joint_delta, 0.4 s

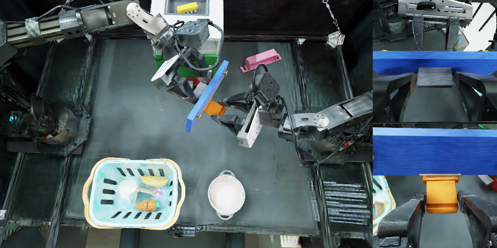R joints 23 -21 36 -71 45 99, -22 -66 269, 36 83 -42, 88 -45 -15, 40. L joints 17 1 -1 -48 60 50, 10 -19 305, -47 -65 -59, -87 44 22, 50. Camera -244 3 777, 34 2 -94, 3 -100 -1

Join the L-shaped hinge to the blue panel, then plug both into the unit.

R494495484501498489460 L498503498505503496458
